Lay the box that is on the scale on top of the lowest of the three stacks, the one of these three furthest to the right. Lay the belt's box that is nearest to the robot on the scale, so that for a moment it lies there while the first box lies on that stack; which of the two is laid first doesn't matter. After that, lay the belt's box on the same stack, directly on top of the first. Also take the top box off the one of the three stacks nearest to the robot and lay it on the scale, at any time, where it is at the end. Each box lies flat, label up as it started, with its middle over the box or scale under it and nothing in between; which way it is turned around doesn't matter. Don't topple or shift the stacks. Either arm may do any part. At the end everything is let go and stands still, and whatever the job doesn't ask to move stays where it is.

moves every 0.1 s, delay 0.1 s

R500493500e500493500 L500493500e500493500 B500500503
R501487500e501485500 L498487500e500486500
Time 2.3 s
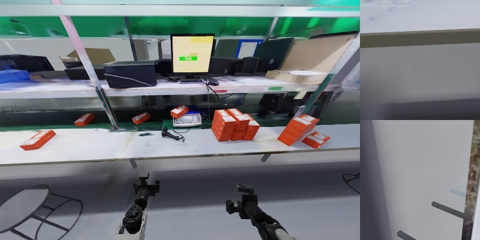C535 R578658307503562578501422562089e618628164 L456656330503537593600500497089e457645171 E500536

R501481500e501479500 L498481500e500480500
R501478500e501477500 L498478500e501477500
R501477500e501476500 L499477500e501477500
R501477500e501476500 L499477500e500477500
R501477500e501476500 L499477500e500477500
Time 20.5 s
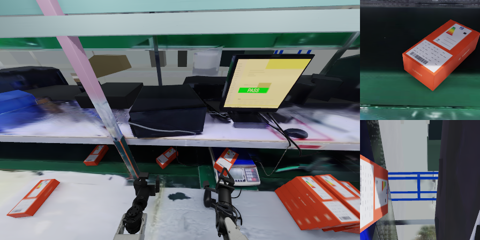C535 R563642326529500596500400500080e575646169 L457657328502537593600500498089e461647169 E498537

hold
hold
E357594
E357594
E389554
E461508
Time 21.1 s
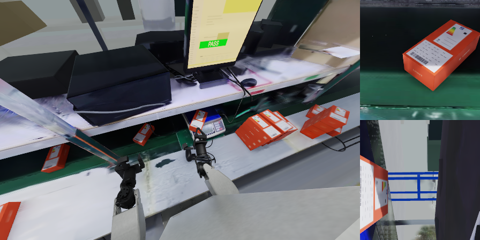C552 R526637335492500600500400500080e595642194 L427652299468537587594500534089e488642152 E479553

hold
hold
R500504501
R499509503501502500500
R497522506500503500500e478501494
R496531510500504501500e471503494
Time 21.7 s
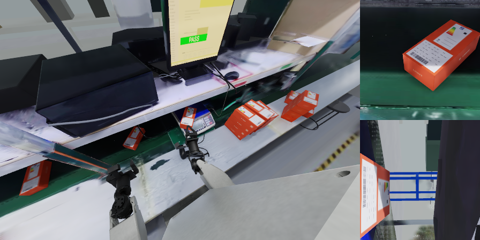C553 R511640337481499598499400499080e596642204 L418653287457537582589500546089e497642149 E471554

R495535512499506501505
R494535514499506500505
R496525512500505500500
R498520517500505501500
R499521522500507501500
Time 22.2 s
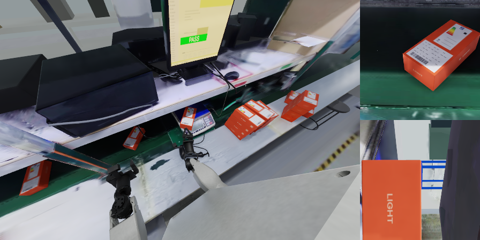C553 R509656342488499599500400499084e584645205 L418653287457537582589500546089e497642149 E471554

R499513528500507500500
R498506531499507500500
R500498530500506501500
R501496530501505501500
R499497523500503500500
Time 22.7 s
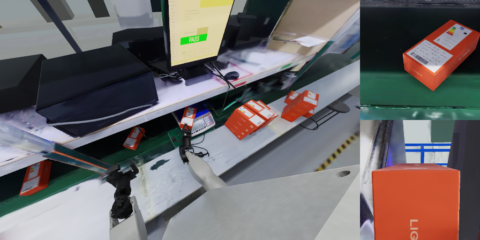C553 R509661355499499600500400499084e574648213 L418653287457537582589500546089e497642149 E471554

R500499518500503500500
R501498511500502500460
R501499506500501500460
R501498502500501501469
R501498501500501500487
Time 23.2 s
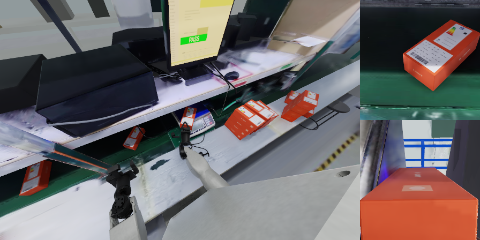C553 R509662361501499600500400499054e570649219 L418653287457537582589500546089e497642149 E471554

R501497501500500500488
R502497501500500500488
R502492501
R501488500
R501484500
R502480501
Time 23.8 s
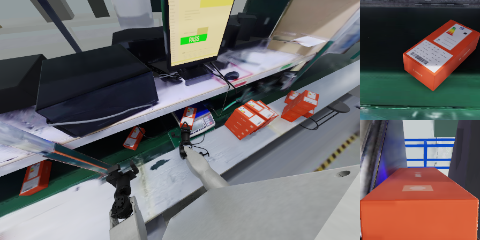C553 R509661361502502600500400502053e570649219 L418653287457537582589500546089e497642149 E471554

R502479501
R502480501503501500490
R501482502504501500490
R501486501504500500490
R500488501503500499490
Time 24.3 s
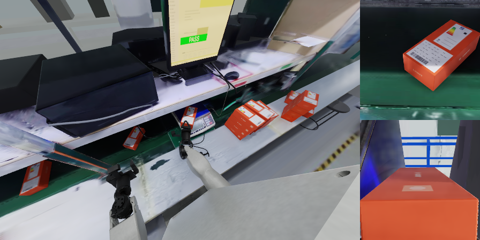C553 R510658361502503600500400503053e571649218 L418653287457537582589500546089e497642149 E471554

R500488501503500499490
R500488502503500500490
R501488502504500500490
R501488502504500500490
R501488502504500500490
